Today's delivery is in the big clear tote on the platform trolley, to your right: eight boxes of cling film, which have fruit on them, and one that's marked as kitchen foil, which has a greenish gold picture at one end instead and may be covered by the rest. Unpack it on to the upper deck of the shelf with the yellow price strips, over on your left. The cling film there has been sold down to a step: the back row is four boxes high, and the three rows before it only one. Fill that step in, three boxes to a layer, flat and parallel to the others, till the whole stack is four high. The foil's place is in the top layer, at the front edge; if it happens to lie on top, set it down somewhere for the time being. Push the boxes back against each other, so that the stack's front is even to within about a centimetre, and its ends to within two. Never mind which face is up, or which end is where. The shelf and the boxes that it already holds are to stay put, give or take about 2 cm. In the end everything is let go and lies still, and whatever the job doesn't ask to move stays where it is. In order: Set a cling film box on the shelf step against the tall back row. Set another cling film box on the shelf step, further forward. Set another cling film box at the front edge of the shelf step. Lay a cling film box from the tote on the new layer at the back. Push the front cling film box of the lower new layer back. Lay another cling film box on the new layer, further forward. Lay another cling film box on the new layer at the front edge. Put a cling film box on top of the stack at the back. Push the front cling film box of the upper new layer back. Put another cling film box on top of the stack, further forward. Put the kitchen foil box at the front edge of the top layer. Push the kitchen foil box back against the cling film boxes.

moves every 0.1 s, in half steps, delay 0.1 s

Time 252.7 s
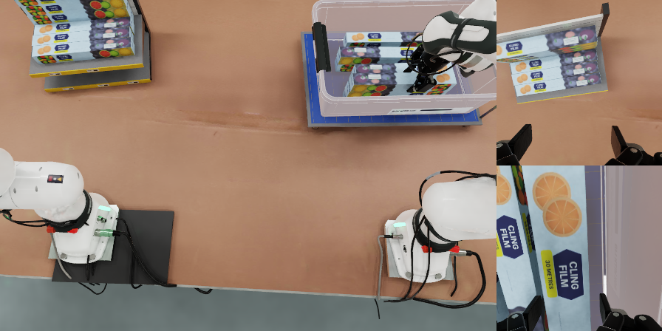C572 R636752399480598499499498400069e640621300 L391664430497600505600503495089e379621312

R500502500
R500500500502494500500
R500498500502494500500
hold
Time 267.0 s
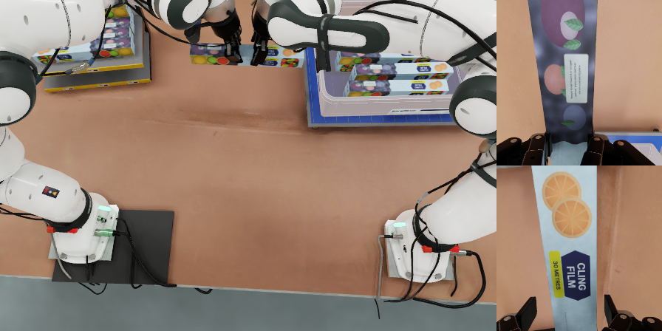C572 R511721403476597500497499400078e616634324 L501722402526597498503501600037e396627326

R498504498 L502498504
L502500504
L502500504
R520482499 L477504511502500500490
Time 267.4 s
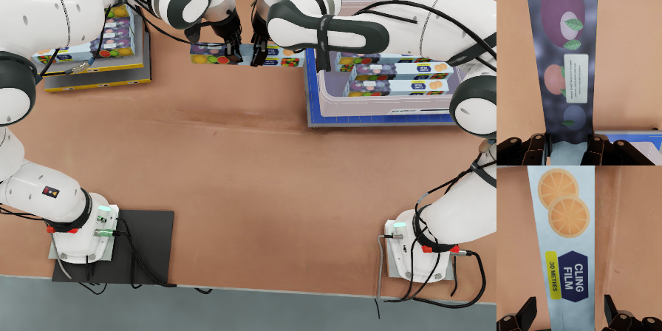C572 R511722403476597500497499400078e616634324 L501722402526597499503501600037e396627326

R540464498 L453508518504498502490
R568452499500500500484 L425512528506496502490
R594446500502502498484 L403514531508494502490
R610446497502502496486 L391514529508494500490
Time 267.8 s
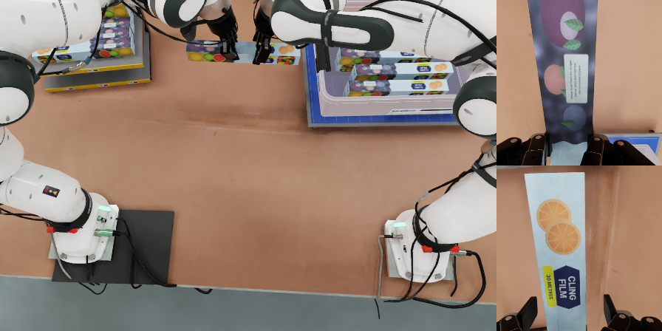C572 R512719403474597498498498400077e617633323 L498722404526597500503500600037e395627325

R590462492 L415510514506494500490
R592480488 L413510514506494500490
R594498488 L412510512506494500490
R606508489500500496500 L407512516508494498490
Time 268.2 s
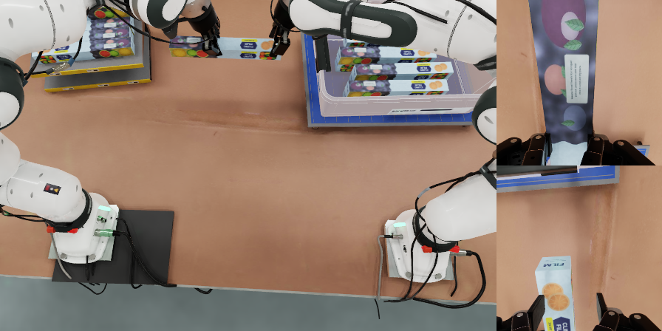C572 R525713403475597498498498400062e622628316 L484724410525597504501496600037e392624321

R590508494 L422512512506494498490
R594504496 L417512514506494500490
R594502494 L415512514506494500490
R604504493 L407512518506494500490
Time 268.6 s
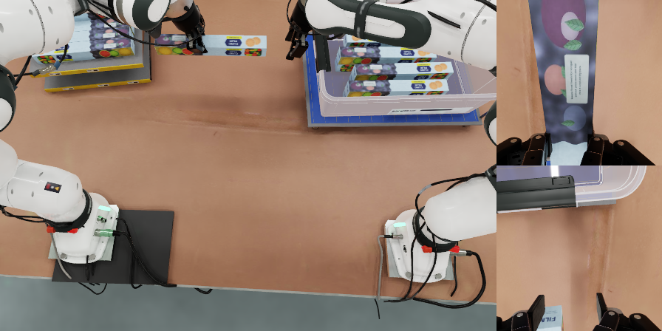C572 R537715402476597497499496400062e626625310 L473725413525597507499492600037e389623316

R588502496 L423510514506494498490
R590502496504500498500 L419510514506494498490
R592502496 L417510514506494498490
R600504495 L407512516506494500490
